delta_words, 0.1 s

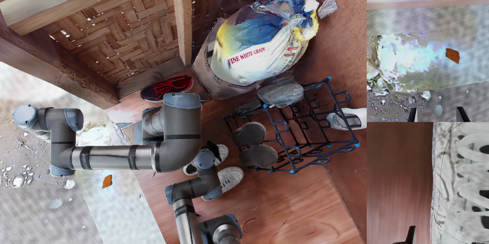R 54 1305 -91, -10 99 -7, 55 0 -84, 45. L -501 1094 -1, -4 96 -26, 37 -23 -90, 43. Camera 1368, 0 100 7, 100 0 0

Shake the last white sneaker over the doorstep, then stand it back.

R right 9 up 66 tipaway 0 close 1 L right 0 open 1
